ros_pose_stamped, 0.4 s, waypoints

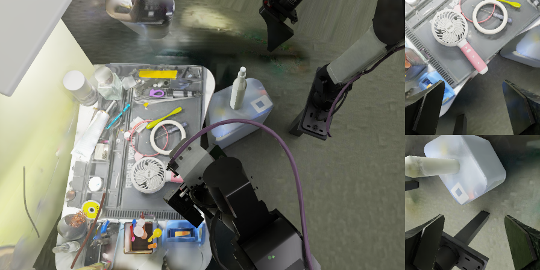R 203 -325 106, 39 49 -78, 20 -87 -45, 83. L 231 118 194, 69 -27 -67, -34 -94 2, 79. Camera 189 193 814, 11 -27 -96, -93 -37 0
right_pose: {position: {x: 0.2029, y: -0.3255, z: 0.1060}, orientation: {x: -0.941, y: -0.047, z: -0.221, w: 0.251}}
right_gripper: {position: 0.0825}
left_pose: {position: {x: 0.2307, y: 0.1179, z: 0.1943}, orientation: {x: 0.902, y: -0.152, z: 0.396, w: 0.080}}
left_gripper: {position: 0.0791}

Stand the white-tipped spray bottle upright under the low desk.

right_pose: {position: {x: 0.1806, y: -0.3237, z: 0.0560}, orientation: {x: -0.905, y: -0.070, z: -0.242, w: 0.344}}
left_pose: {position: {x: 0.2271, y: 0.0734, z: 0.1743}, orientation: {x: 0.860, y: -0.158, z: 0.471, w: 0.116}}
left_gripper: {position: 0.0781}
